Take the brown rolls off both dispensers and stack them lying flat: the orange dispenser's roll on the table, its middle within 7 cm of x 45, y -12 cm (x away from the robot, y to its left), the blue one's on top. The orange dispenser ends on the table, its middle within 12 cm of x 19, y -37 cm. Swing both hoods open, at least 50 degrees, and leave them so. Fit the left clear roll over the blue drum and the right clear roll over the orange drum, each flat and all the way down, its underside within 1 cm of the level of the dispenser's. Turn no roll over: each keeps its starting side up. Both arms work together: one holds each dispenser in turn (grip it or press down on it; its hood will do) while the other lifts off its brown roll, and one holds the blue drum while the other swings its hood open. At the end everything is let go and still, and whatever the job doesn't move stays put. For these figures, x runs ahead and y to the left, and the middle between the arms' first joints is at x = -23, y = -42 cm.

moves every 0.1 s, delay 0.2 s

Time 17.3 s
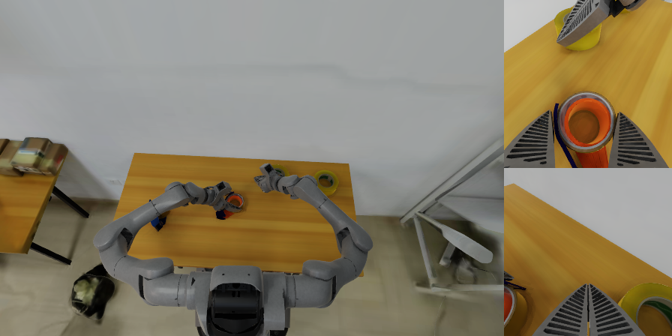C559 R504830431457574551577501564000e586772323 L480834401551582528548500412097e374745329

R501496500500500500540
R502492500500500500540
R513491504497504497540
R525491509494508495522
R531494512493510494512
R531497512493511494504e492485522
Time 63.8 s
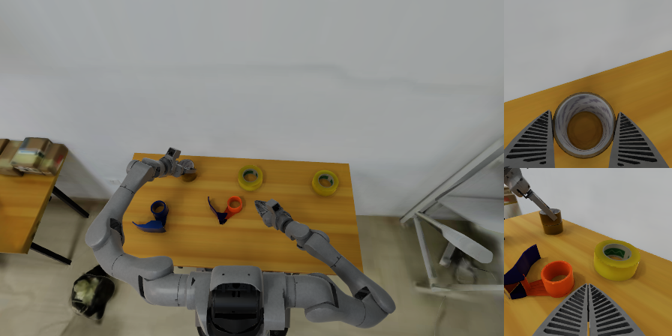C559 R504824395450554567580499561000e596778271 L416828448525581553590501456099e371736328

R504495503501502501500
R502495503
R500493503
R498492504
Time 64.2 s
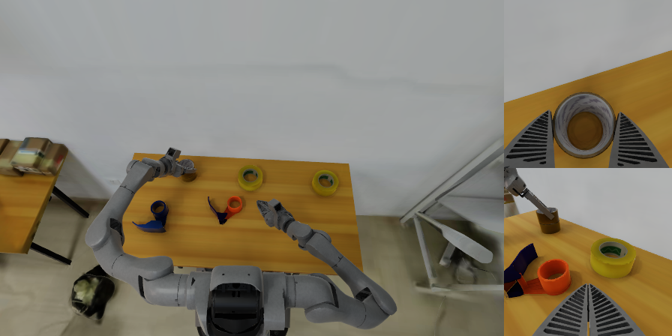C559 R507824395451555567580500559000e596778270 L416828448525581553590501456099e371736328

R497492503
R497492503
R497492503
R498494503
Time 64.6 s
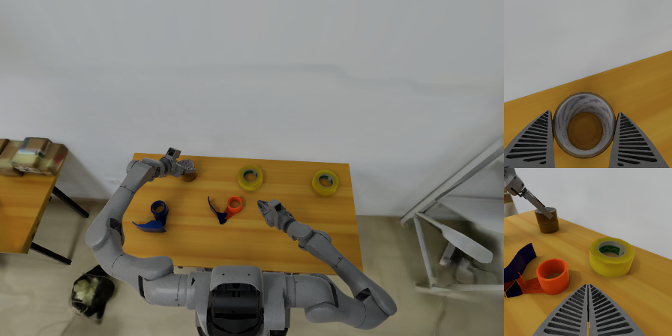C559 R507824395451555568581500559000e596778269 L416828448525581553590501456099e371736328

R499496502
R500497502
hold
hold
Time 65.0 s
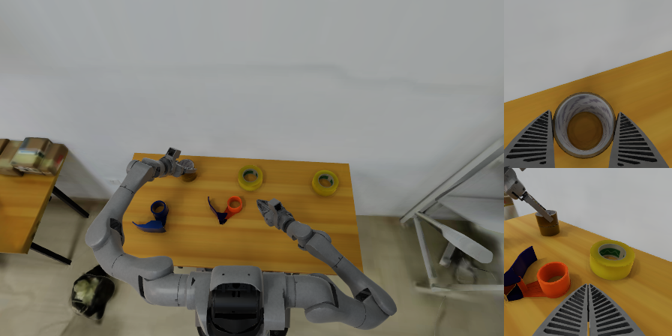C559 R507823396451554568581500559000e596778270 L416828448525581553590501456099e371736328

hold
R509500502499502499540 L500500500500501500522
R517500505499503499540 L500500500500501500522
R527504505498504498540 L499499501500500500520
